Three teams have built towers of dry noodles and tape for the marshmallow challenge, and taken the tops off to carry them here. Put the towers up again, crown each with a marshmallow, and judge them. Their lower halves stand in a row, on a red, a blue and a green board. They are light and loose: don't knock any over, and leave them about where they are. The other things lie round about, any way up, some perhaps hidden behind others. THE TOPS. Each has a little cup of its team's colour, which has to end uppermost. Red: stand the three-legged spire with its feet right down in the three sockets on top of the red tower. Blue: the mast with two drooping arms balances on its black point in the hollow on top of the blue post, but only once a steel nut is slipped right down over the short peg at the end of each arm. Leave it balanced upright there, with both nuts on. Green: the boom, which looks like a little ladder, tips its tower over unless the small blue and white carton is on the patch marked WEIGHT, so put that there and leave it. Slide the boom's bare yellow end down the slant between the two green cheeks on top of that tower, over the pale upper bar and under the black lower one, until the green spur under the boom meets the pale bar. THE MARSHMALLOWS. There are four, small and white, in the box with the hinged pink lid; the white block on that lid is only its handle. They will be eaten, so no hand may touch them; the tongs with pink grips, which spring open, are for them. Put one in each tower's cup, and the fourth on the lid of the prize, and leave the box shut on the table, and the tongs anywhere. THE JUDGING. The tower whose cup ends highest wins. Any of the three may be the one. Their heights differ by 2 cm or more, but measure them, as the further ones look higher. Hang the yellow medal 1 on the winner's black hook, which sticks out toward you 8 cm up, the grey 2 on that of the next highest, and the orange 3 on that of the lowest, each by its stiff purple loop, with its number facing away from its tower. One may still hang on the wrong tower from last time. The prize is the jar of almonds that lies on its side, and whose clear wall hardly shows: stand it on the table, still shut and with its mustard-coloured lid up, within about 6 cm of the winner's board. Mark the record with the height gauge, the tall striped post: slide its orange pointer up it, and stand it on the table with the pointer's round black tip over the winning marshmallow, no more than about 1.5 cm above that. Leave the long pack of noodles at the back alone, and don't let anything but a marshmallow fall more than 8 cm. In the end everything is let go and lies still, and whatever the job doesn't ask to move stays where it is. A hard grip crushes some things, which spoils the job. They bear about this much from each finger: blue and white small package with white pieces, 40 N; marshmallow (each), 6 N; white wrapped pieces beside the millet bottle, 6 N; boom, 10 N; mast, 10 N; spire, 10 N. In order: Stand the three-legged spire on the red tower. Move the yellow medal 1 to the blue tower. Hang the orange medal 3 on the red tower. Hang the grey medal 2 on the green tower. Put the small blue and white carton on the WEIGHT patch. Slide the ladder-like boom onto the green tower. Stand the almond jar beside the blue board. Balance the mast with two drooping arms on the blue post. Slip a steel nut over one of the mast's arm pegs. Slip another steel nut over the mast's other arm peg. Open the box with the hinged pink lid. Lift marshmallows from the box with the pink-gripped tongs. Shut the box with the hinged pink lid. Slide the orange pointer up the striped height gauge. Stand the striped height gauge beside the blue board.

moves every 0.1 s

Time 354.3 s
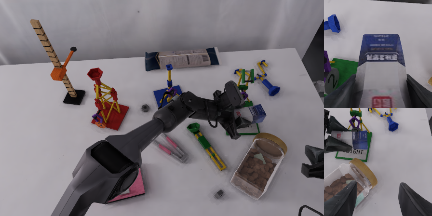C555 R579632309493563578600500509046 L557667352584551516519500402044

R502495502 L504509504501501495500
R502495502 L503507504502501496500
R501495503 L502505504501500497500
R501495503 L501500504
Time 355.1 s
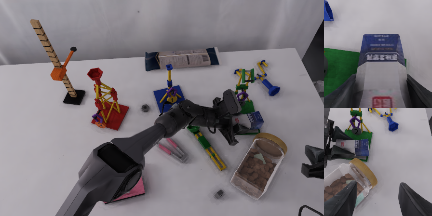C555 R579632309493563578600500509046 L558675352586549515517500401044

R501495503 L498499503
R501495503 L498498503
R502495503 L498498502
R502495502 L498499502
R502495502 L498499502
R502495503 L498499502
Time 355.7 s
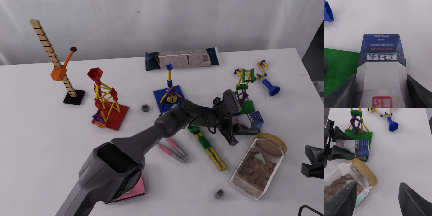C555 R579632309493563578600500509046 L558675352586549515517500401044

R501495503 L498499502
R501495503 L498499502
R502495502 L498499502
R502495502 L498499502
R502495503 L498499502
R501495503 L498499503
R502495503 L498499503500499500516
R502495502 L498499503500499500516
R502495502 L498499503500499500510
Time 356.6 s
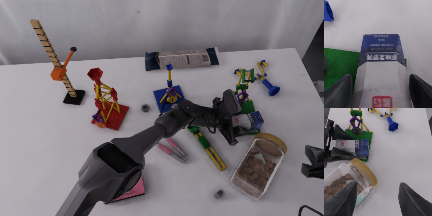C555 R579632309493563578600500509046 L558675352586549515517500401059

R501495503 L499499502
R501495503 L499499501
R502495503 L499498501
R502495502 L499499501
R502495502 L499499501
R502495503 L499499501
R501495503 L499498501
R501495503 L499499501
R502495503 L499499501
R502495502 L499498501
R502495502 L499499501
R502495503 L499499501
R501495503 L499498501
R501495503 L499499501
R502495503
R502495502 L499499501
R496498507498497501491 L493497499
R488501511494492503491 L487495498499501500500
R480505517488487504495 L480489498
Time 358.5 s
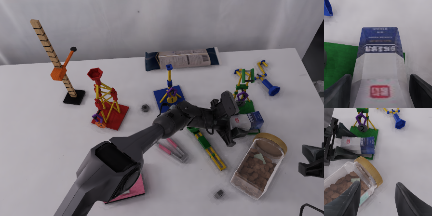C555 R576633311487567573599503515038 L555676351585550515517500402060

R475508521484484504500 L475482499
R469512525480483503500 L468473498499500499500
R465515528477482502500 L463468497498499498500
R460518531476484501500 L453460497496498498500
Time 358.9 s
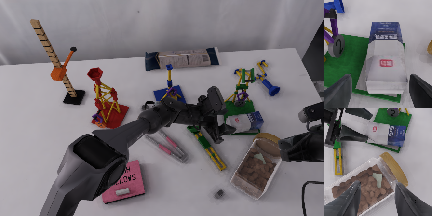C555 R565639318471582549593512534038 L544669351584551517520499402060

R457520533476487499500 L445454498495496498500
R454524533476490496500 L439451498493494498500
R452524533477492493500 L436451497492493498500
R449526531480493488500 L434455492491492499500
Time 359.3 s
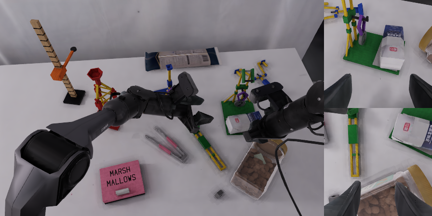C555 R549649327472594519589518542038 L523653352583551521529493405060

R447528529483494485500 L432460488491492500500
R449528523488494483500 L431465484491490501500
R451528520492495482500 L430469481491489502500
R460527513495496484500 L428475478491488503500
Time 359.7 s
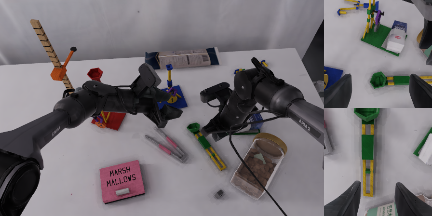C555 R532660333490600502588507547038 L500641347579554529542485411060

R468526508497497486500 L428479476491487503500
R482523506499499492500 L427485473492485504500
R491521506501500497500 L428488471493484505500
R496511506 L428491469495482505500
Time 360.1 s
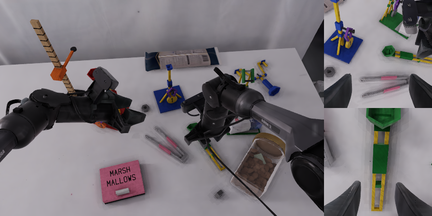C555 R527668332501600498587500549038 L475635339570560539559482422060

R497504506503500501500 L429493468496481505500
R497501505503500501500 L431495467498479506500
R497500505 L432496465499477506500
R497500505 L435496463501476506500
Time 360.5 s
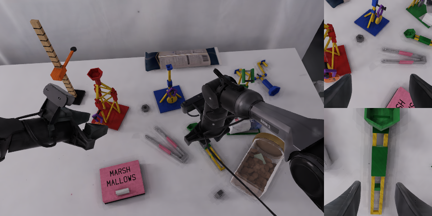C555 R527669333501600499587499549038 L452632328554564555578486439060

R497500505 L436495462502475505500
R497500505 L443495462503475505500
R497500505 L449495462504475505500
R498500504 L460497464504477504500
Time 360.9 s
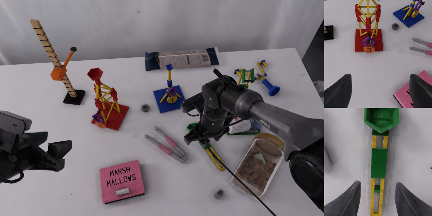C555 R526669333501600500587499549037 L433629315531563572593495465060

R498499503 L468499467503480504500
R499499501 L478501474502484503500
L484502479501488502500
L491503486500493500500
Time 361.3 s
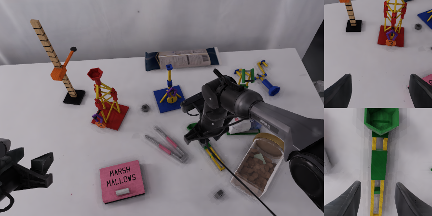C555 R526669334501600500587499549037 L425628307514560579598501482060

L497503492499497499500
L501503496
L502502497
L502502497
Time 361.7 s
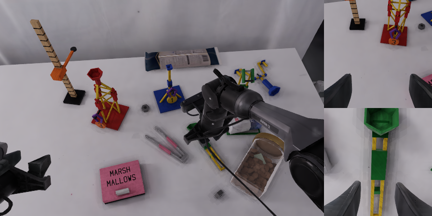C555 R526669334501600500587499549037 L425628306512560579599501484060

L503503497
L503502498
L503502498
L502502498
L502502498
L502502498
L502502498
L502502498
R500508501 L502502498
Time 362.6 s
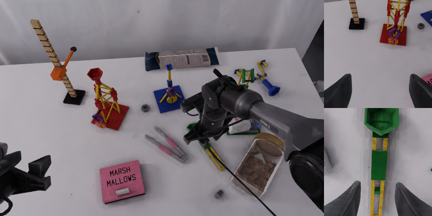C555 R526669334500600501587499549037 L425628306513560579599500484060

R500515502 L501502499
R501517501 L501502499
R501519499
R501517499
